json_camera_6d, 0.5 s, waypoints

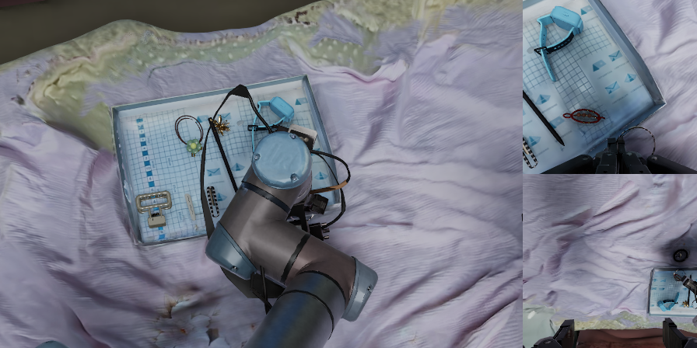R 366 38 997, -12 -11 99, -98 18 -10, 88. L 46 49 1368, 6 22 97, 94 31 -13, 3. Camera 1396, 0 -37 -93
{"right": {"position": [0.366, 0.038, 0.997], "rotation": [0.170, 0.977, 0.132, -0.978, 0.184, -0.097], "gripper": 0.088}, "left": {"position": [0.046, 0.049, 1.368], "rotation": [0.333, -0.923, 0.192, 0.941, 0.313, -0.129], "gripper": 0.003}}

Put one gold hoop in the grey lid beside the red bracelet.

{"right": {"position": [0.366, 0.038, 0.997], "rotation": [0.170, 0.977, 0.132, -0.978, 0.184, -0.097], "gripper": 0.088}, "left": {"position": [0.051, 0.024, 1.404], "rotation": [0.334, -0.922, 0.194, 0.941, 0.313, -0.130], "gripper": 0.000}}
